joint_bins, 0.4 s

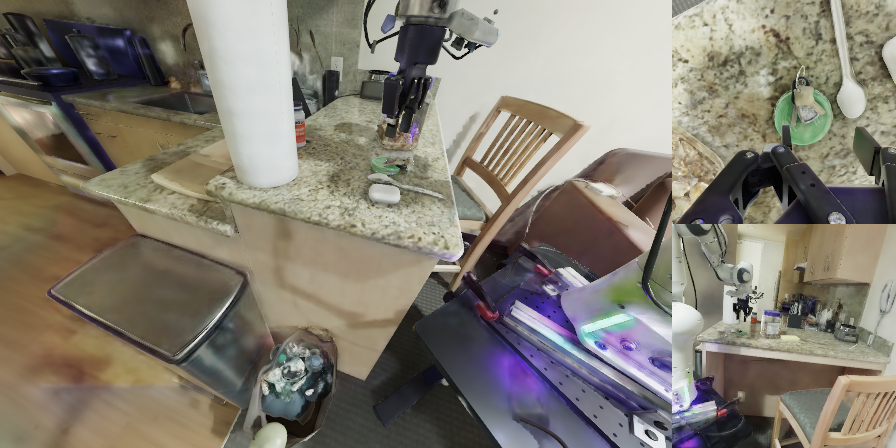R joints 7 -7 19 -129 5 123 2, 447 228 95, -2 2 -100, -33 94 3, 54. Camera 97 571 239, 64 -38 -67, -47 -88 6

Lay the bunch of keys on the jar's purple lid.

130 131 127 127 127 130 89 158
